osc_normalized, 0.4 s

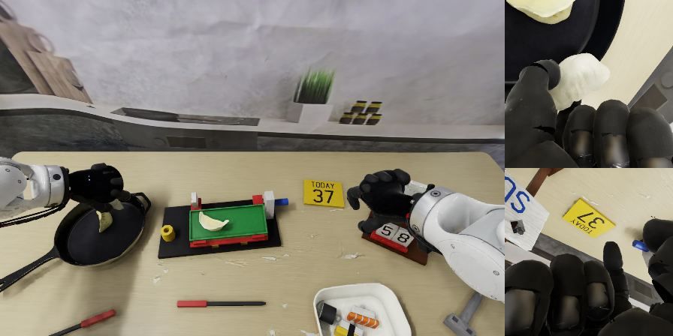R 475 -227 152, 0 26 -97, -100 -1 0, 30, tips -42 -143 186, -24 -179 187, -26 -129 97, -21 -133 86, 2 -125 79. L 566 333 68, -1 0 -100, 82 -57 -1, 12, tips -27 137 198, -11 154 190, -20 121 110, -9 124 99, -1 121 84. Camera 163 -12 615, 70 1 -72, 0 -100 -1

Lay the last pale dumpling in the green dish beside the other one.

[0.000, 0.000, 0.000, 0.000, 0.000, 0.000, 0.37, 0.000, 0.000, 0.000, 0.000, 0.000, 0.000, 0.000, 0.000, 0.000, 0.000, 0.000, 0.000, 0.000, 0.000, 0.000, -0.037, -0.258, 0.085, 0.000, -0.041, 0.080, 1.00, 0.000, 0.000, 0.000, 0.000, 0.000, 0.000, 0.000, 0.000, 0.000, 0.000, 0.000, 0.000, 0.000, 0.000, 0.000]
